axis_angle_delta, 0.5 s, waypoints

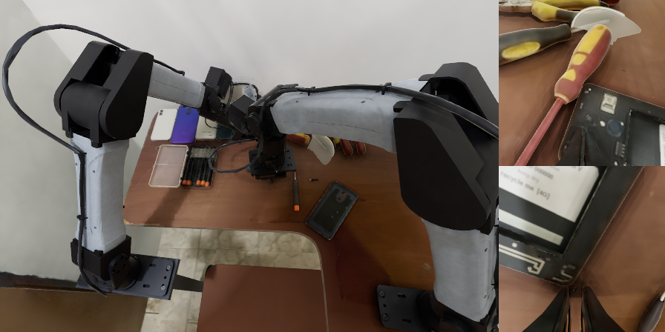R 258 12 17, -1 -2 -100, 20 -98 1, 11. L 403 42 21, -4 -87 -49, -99 -5 16, 0. Camera -17 7 542, 50 11 -86, 11 -99 -6

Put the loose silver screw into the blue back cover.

right position: 0.0 -0.2 -0.6; rotation: 0.18 0.92 0.35 0.3; gripper: 1.1
left position: 0.2 0.2 -0.8; rotation: 0.89 0.10 0.45 2.2
